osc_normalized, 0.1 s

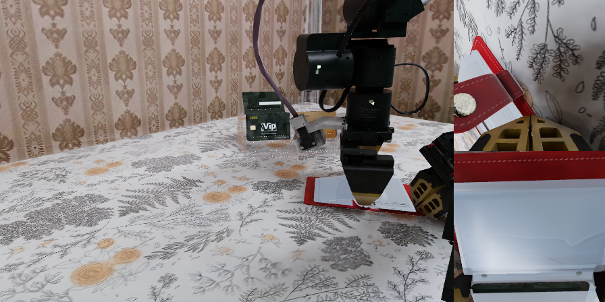R 227 45 21, -1 -2 -100, 52 -85 1, 93. L 142 36 13, 60 -15 -78, -76 21 -62, 0. Camera -8 536 228, 69 -65 -30, -69 -73 0

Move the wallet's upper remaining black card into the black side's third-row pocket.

[-0.008, -0.006, -0.005, -0.009, 0.005, 0.000, -1.00, 0.000, 0.000, 0.000, 0.000, 0.000, 0.000, 1.00]
